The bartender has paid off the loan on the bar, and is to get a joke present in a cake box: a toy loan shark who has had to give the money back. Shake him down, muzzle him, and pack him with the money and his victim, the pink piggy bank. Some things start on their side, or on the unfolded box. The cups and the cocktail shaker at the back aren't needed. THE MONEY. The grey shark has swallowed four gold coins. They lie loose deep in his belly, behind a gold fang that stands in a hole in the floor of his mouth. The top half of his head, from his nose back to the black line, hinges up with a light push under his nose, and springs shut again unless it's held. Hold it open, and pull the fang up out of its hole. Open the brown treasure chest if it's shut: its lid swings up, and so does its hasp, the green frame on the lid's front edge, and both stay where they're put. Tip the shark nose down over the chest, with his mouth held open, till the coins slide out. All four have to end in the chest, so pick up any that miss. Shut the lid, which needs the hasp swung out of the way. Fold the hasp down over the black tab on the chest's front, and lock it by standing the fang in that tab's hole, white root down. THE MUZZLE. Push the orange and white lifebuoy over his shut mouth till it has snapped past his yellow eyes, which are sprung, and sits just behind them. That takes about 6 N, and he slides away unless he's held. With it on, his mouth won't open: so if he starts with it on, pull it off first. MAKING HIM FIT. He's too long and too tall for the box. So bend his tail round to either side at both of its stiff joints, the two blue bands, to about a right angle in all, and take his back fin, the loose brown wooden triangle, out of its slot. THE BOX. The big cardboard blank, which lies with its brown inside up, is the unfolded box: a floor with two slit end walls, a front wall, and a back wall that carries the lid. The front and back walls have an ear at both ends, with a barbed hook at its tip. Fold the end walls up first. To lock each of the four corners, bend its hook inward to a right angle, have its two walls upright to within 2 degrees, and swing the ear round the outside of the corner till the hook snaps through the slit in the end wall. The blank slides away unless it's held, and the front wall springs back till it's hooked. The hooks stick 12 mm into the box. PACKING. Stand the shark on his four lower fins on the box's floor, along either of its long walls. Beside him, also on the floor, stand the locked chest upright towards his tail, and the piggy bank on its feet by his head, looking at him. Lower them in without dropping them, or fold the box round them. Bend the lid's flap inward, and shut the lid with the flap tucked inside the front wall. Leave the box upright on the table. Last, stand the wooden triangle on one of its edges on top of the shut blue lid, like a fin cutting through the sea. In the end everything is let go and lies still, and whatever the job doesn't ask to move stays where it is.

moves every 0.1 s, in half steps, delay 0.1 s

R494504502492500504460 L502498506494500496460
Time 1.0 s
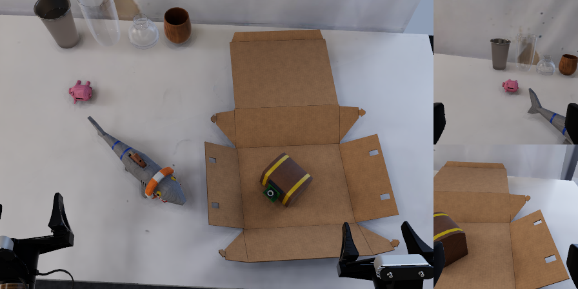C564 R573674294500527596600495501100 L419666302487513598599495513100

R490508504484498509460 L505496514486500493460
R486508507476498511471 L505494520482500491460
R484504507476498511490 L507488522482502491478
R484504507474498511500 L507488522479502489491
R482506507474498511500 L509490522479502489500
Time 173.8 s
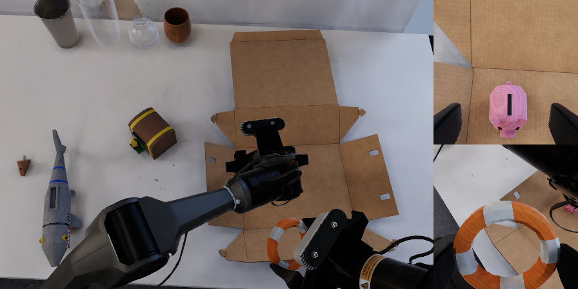C564 R529654281448575541561500579082 L524698337496585552599498510079

L446482492
L444482494
L433484489500500496500
L419484484498500498500
L446484490
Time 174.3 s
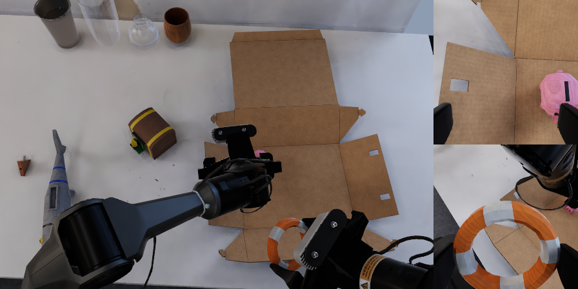C564 R529654281448575541561500579082 L510697333496586551599499510087

L444484492
L433486487500498498500
L419486482498498498500
L443486488
L442486491
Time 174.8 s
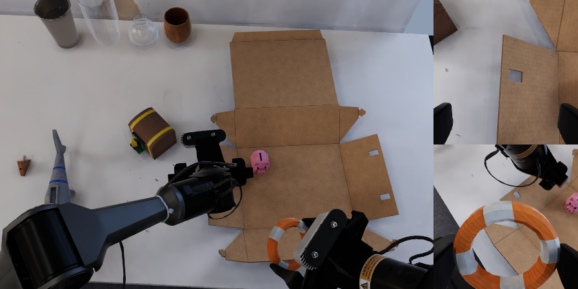C564 R529654281448575541561500579082 L496696329495587549599500511087

L433488487498500498500
L421488481
L441488489
L441490487498500500500
L433490485
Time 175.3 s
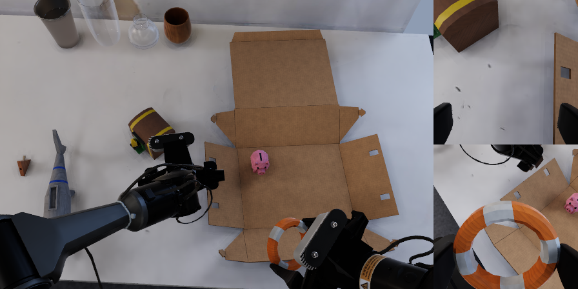C564 R529654281448575541561500579082 L483695326495588547599499512087

L421490479496500500500
L441492485
L443492484
L435492481496500498500
L421492477
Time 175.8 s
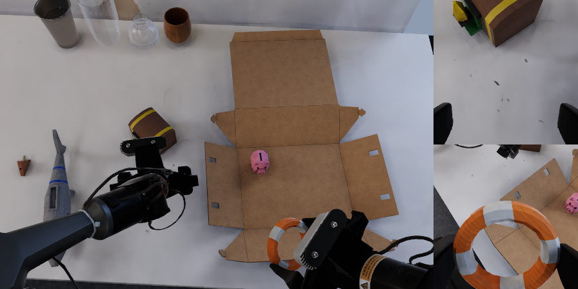C564 R529654281448575541561500579082 L468694322494589545599500512087

L443494484
L443494482498500500500
L435492481498500498500
L421492477496502498500
L445494484
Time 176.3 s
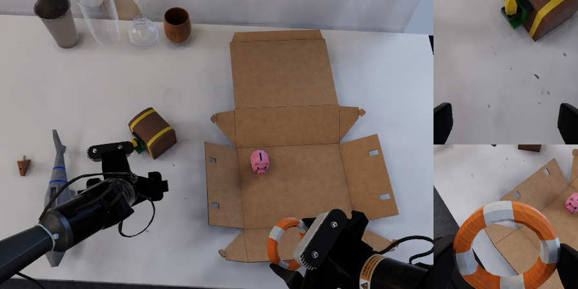C564 R529654281448575541561500579082 L455693318494590543599501513087

L445494482498502500500
L437492483498500500500
L421492479
L445494482
L447494482498502498500
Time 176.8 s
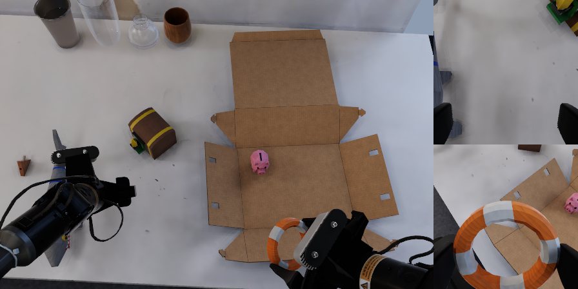C564 R529654281448575541561500579082 L439692314493591540599502514087

L439494483498502498500
L429494479
L447494482498504500500
L457494486
L461494488498502500500
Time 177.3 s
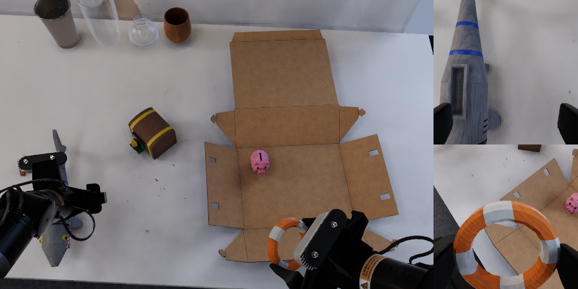C564 R529654281448575541561500579082 L428692311493592538599502514087

L461496486
L469496485
L475496487
L479498489
L484498491
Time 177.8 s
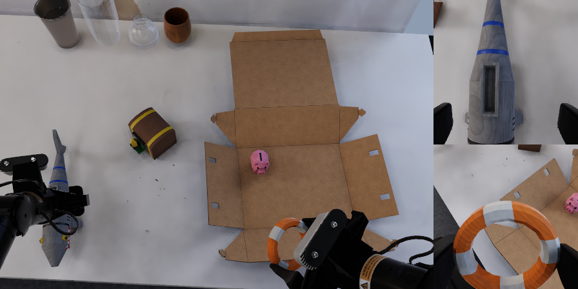C564 R529654281448575541561500579082 L420691309493592537599502514087

L486498491
L486498491
L488498491498500498500
L494498490
L498498492
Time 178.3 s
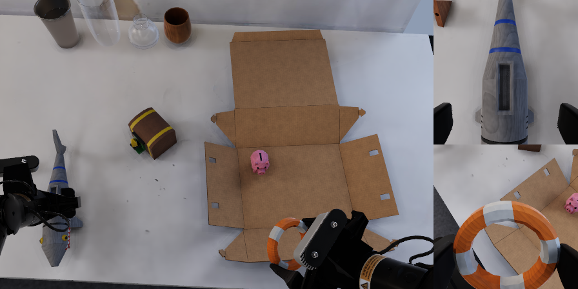C564 R529654281448575541561500579082 L417691308493593537599502514087

L500496496
L502496498
L504496498
L504496498
L504496498
L502496498
L502496498
L502496498
L502496498
L502496498
L502496498
L504496498
L504496498
L504496498
L502496498
L502496498
L502496498
L502496498
L502496498
L502496498
L502496498
L502496498
L504496498
L504496498
L502512506
L501530514
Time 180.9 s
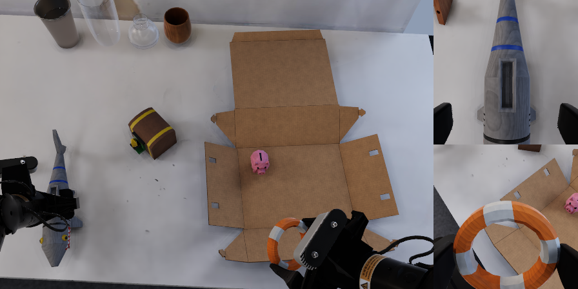C564 R529654281448575541561500579082 L417691308493593536599502513087

L499544522
L499552526
L499552524
L501550524
L501544522
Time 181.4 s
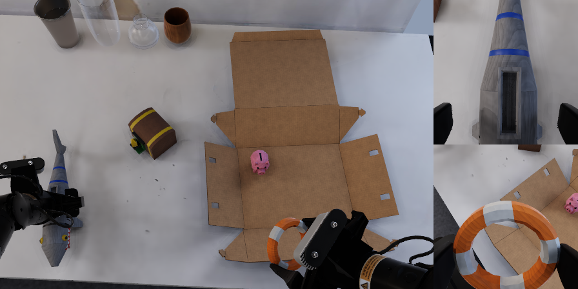C564 R529654281448575541561500579082 L416701311494593535599501514087

L501538520
L501528514
L500514510
L502506504
L502502502500500500460
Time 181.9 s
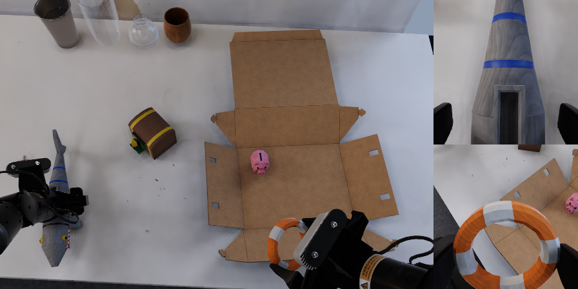C564 R529654281448575541561500579082 L416707314494593536599501514087

L502502500500500500460
L502502500500500500465
L502502500500500500484
L500502500500500500486
L500502500500500500485
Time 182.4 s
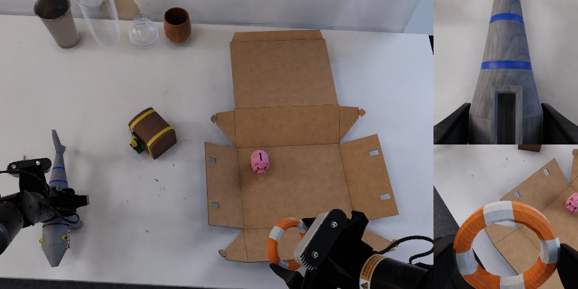C564 R529654281448575541561500579082 L416707314494593536599501514053

L500502500500500500485
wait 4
L500478500
L500456500
L502460500
L498464510
L497470518508500502490
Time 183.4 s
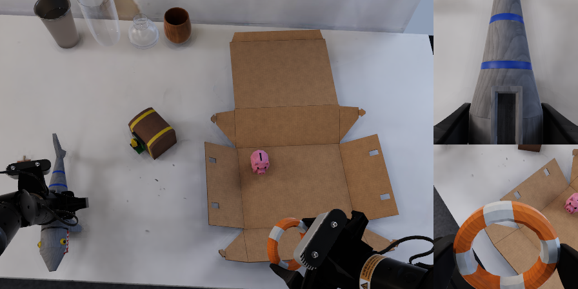C564 R529654281448575541561500579082 L417705312495595532599501514053

L497472520510500502490
L497472520510500502490
L497474520510500502490
L497474520510500502490
L497474520510500502490
L497474520510500502490
L497474518510500502490
L499478516508500500490
L498486510
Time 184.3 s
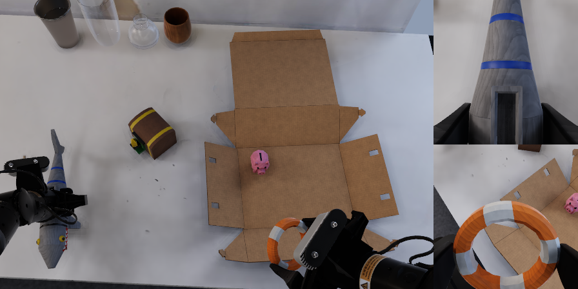C564 R529654281448575541561500579082 L417703313494594535599501514053

L498492506
L500492506
L500492506
L500492506
L500492506
L500492506
L500492506
L500494504
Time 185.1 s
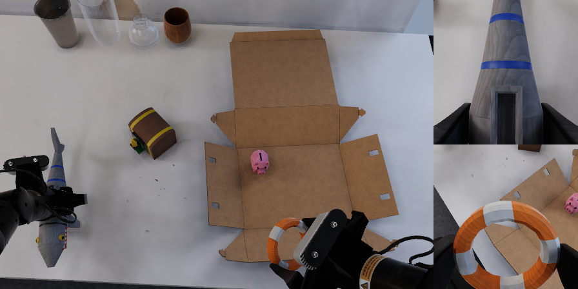C564 R529654281448575541561500579082 L417703314494593535599501513053

L500496504
hold
hold
R476486511504498506490 L522488501496490494490
R451470522509496512490 L544480498491482486490
R443464525511494514490 L550478498491478484490
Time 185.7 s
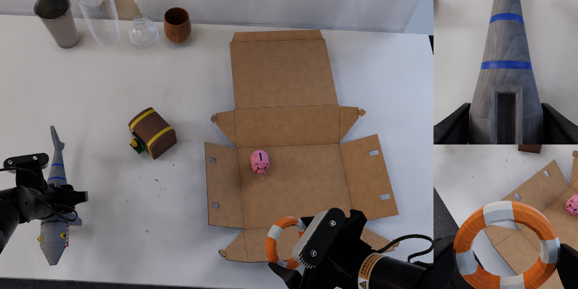C564 R528653281447574541561500579082 L418701314495594535599499516053

R439458529511494516490 L552478494489476482490
R437458531511494516490 L556476494487476481490
R441462529511496514490 L552478494487478483490
R435468529511494514490 L562474493487474481490
R431474533511494514490 L572472491485468479490
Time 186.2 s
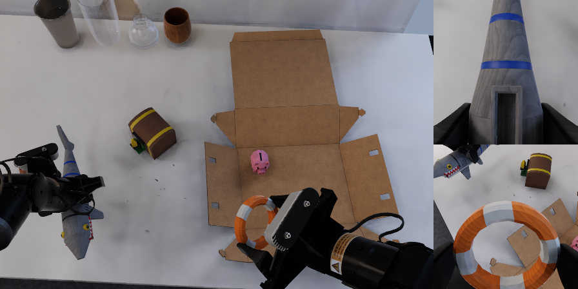C564 R515646287438565543557500582082 L429696314502596528594489532053

R451482524508496510490 L554480492487476483490
R457504524504498506490 L556480492487474481490
R459524524 L564478491485472479490
R469522517 L552486492485476483490
R482514507 L558484491483474481490
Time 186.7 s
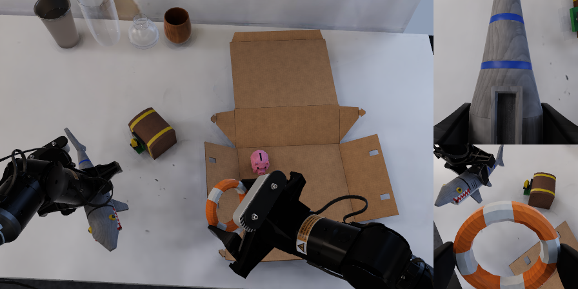C564 R505646294435562545557500582082 L442690314510597523585480549053

R494508498 L566482489481472479490
R498508496 L552486490485478485490
R500508496 L558484491485476481490
R500508496 L566480491481472479490
R500508494 L554486492483476483490
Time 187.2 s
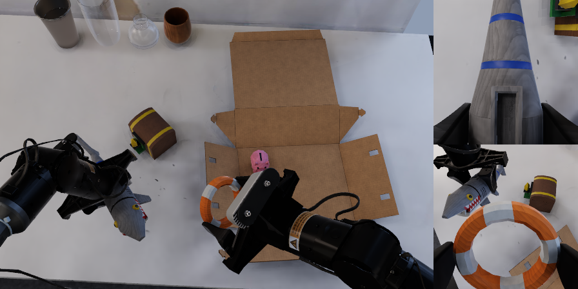C564 R503646295435561545556500583082 L453685314519597518573474563053

R500508494 L560482491483474481490
R500508496 L568478491481472479490
R500508496 L554484492485478485490
R500508496 L554484492485476483490
R500508496 L552486492485478483490
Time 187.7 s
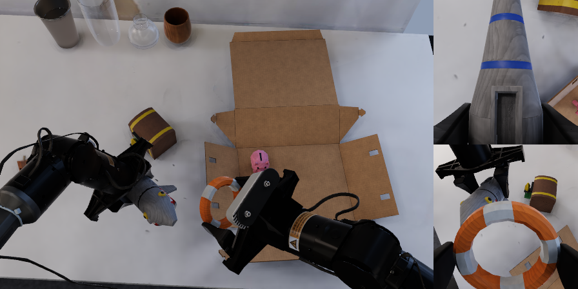C564 R503646295434561545556500583082 L465680313529595515558471576053

R500508496 L554484492483476483490
R500508496 L540490492487484489490
R500508496 L534492493490486490490
R502506498 L530494493490488490490
R502504498 L530494495490488490490
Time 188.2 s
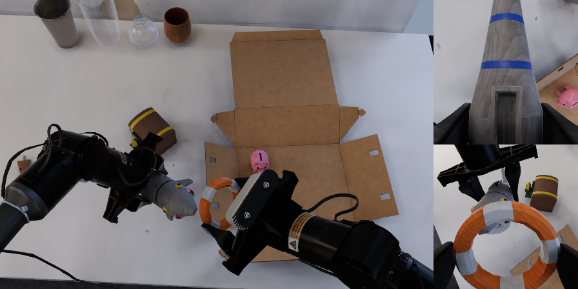C564 R503647294434561544556500583082 L472677313535593513545471584053

L528494495490490490490
L526496495492490492490
L524496495492492494490
L524496495492492494490
L524496497494492492490
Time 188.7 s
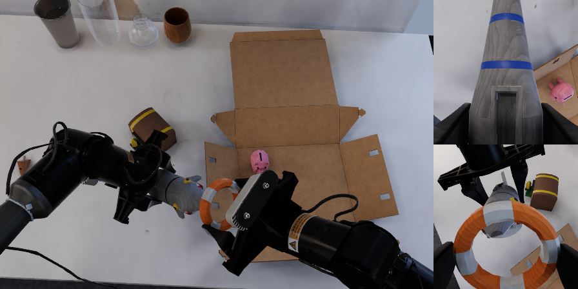C564 R503648294435561544556500583082 L477675312538591512539472588053

L520498495494494494490
L514500497494496496490
L510502500
L508502498
L506504498
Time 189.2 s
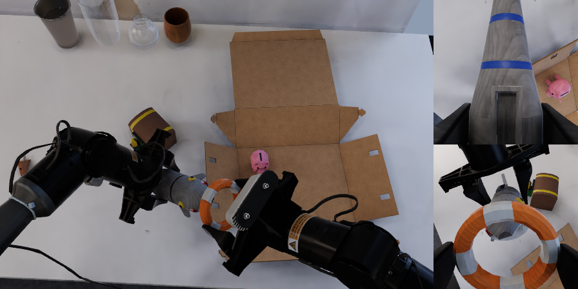C564 R503648294435562544556500583082 L478674312540591512536473589053

L506504498
L506504498
L506504498
L506504498
L506502498
L504500498
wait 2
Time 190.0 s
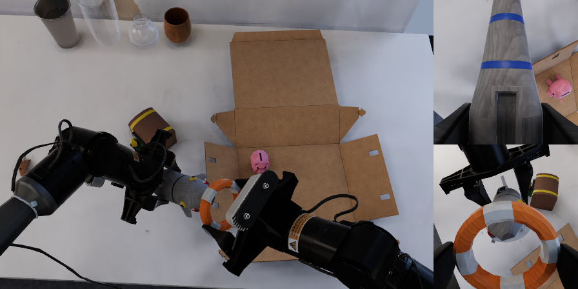C564 R503648294435561544556500583082 L479675312540591511535474590053

hold
R492510508502498502490
R487520517504496506490
R477528521504496504490
R471532527
R469534527
R469532525
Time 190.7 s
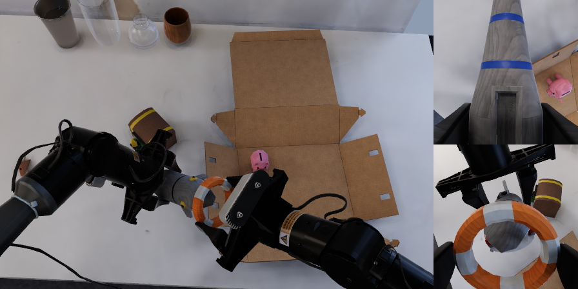C564 R499652297432559544554499584082 L479675312541591511535474590053

R469532523
R471530521
R473528519
R475526515
R481520513
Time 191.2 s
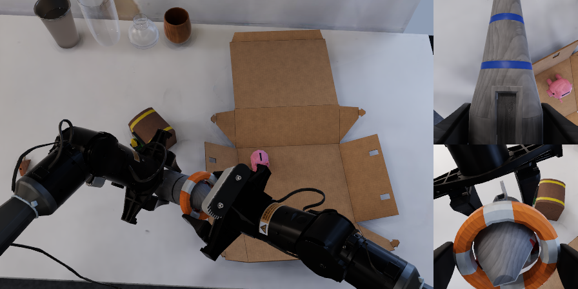C564 R494657301432559544555500584082 L479675312540591511535474590053

R482516511
R482520511
R483522513 L504498498
R481522513 L506496496
R483520513 L506496496
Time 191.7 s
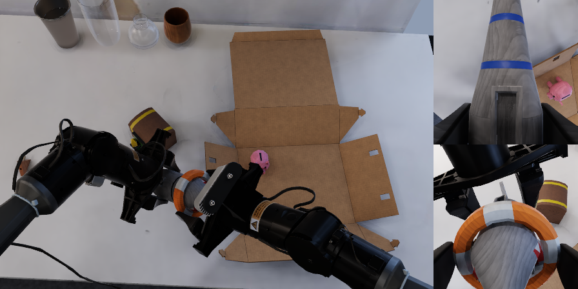C564 R491659303432559544555499584082 L479675312540591510535474590053

R484516511
R486514511
R488506507 L496498504
R492500506 L494498504
R494498504 L494498504
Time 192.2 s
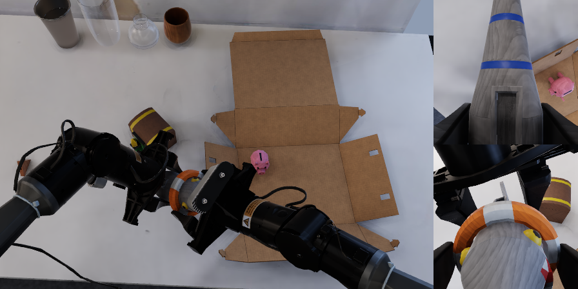C564 R490663304433559544554500584082 L480675311541591510536474590053

R494498504 L494498504
R494498504 L494498504
R494498504 L494498504
R494498504 L496498502
R494498504
R494498504
R496498504
R496500502
R496500502
R496500502
R496500502
R496500502
R496500502
R496500502
R496500502
R496500502
R496500502
R498500502
R498500504
R496500504
R496500502
